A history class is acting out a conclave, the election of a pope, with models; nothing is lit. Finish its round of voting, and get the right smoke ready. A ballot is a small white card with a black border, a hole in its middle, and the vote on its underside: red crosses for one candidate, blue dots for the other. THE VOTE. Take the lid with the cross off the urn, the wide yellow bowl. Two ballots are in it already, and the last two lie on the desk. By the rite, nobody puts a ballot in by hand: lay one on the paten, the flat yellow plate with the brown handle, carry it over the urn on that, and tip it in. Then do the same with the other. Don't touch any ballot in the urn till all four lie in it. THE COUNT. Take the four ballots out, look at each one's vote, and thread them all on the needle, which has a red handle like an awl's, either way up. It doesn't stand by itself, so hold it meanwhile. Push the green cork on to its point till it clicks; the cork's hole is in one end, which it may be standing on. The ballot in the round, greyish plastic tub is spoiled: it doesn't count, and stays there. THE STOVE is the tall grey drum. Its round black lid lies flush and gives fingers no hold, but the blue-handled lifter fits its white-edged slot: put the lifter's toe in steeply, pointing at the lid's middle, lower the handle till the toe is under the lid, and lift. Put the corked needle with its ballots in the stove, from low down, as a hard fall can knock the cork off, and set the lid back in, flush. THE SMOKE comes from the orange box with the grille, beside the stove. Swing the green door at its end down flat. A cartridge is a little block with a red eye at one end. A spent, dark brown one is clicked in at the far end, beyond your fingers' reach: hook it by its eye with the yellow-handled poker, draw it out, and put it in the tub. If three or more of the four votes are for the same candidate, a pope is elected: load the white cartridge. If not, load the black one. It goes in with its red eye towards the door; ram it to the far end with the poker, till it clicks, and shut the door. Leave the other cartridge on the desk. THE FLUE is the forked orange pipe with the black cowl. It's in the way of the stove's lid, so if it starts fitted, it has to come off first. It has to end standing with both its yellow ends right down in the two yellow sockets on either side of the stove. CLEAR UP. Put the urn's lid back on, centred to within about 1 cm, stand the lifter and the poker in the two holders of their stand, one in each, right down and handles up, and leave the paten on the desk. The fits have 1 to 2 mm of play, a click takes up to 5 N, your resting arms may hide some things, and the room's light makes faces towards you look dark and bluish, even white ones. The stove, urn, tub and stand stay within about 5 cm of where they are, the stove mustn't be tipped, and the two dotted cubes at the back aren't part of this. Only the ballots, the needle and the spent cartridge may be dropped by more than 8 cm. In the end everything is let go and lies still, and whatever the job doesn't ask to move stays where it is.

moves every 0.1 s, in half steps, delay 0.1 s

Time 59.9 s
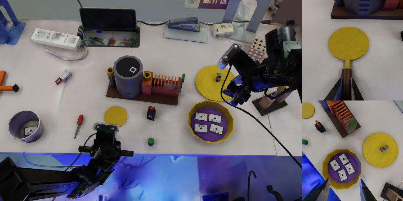C561 R559652349461587532564500577042 L474705332507557582599502490016

hold
L501502499500500497519
L501502499500500497519
L501502499499500499515
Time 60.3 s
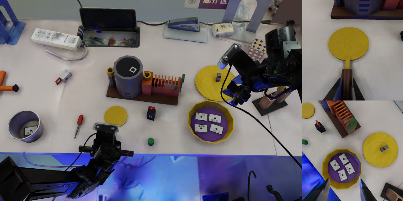C561 R559652349461587532564500577042 L474705332508556582600501490031

hold
hold
hold
hold
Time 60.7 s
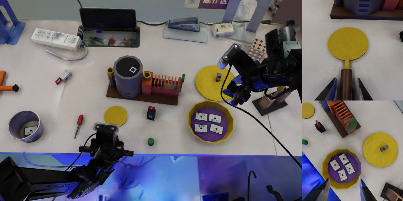C561 R559652349461587532564500577042 L475705332508557582600501490033

hold
hold
L500480486
L499462473
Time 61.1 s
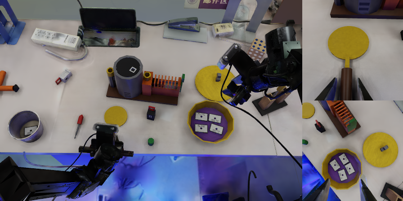C561 R559652349461587532564500577042 L474704331508557582599501490033

L495460472501496499500
L488472479500490500500
L483486491497478497500
L482492504497470491500
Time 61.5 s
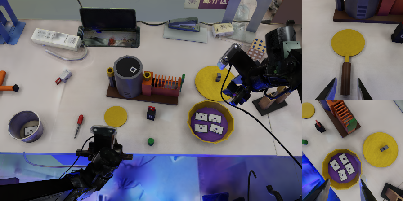C561 R559652349461587532564500577042 L474698327506557582600498494033

L479496509496462487500
L477500511497460486500
L477498511497456486500
L474498511497456486500
